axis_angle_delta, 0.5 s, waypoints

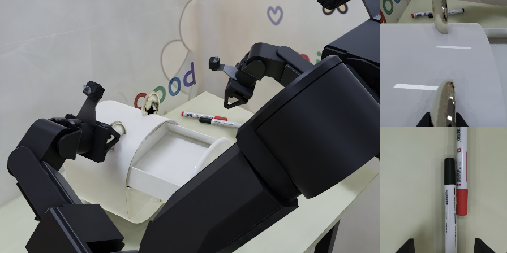R 517 -296 110, 47 6 -88, 47 -86 19, 44. L 468 142 241, 17 -85 -50, -98 -20 0, 17. Camera -187 604 814, 56 -59 -57, -73 -69 0

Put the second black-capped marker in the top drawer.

right position: 0.3 -3.0 -2.3; rotation: 0.96 0.28 0.09 11.2
left position: 0.0 0.0 0.0; rotation: 0.10 0.37 -0.92 0.6; gripper: 0.6
